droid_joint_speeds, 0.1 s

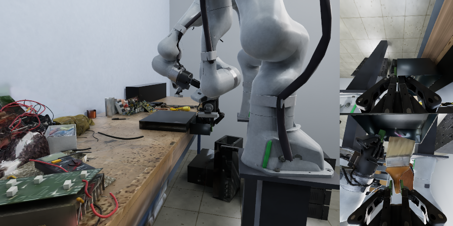R joints 30 15 -17 -131 24 81 0, 227 -166 176, -89 15 -42, -9 -98 -17, 26. L joints -28 26 -34 -153 -24 191 -125, 202 -81 -2, -1 -30 -95, 100 3 -2, 3. Camera 98 987 275, 27 -94 -19, -96 -28 0

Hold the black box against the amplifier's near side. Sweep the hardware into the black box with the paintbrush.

[0.00, -0.13, -0.05, 0.25, -0.28, 0.25, 0.05, 1.00, 0.00, 0.00, 0.00, 0.00, 0.00, 0.00, 0.00, 1.00]
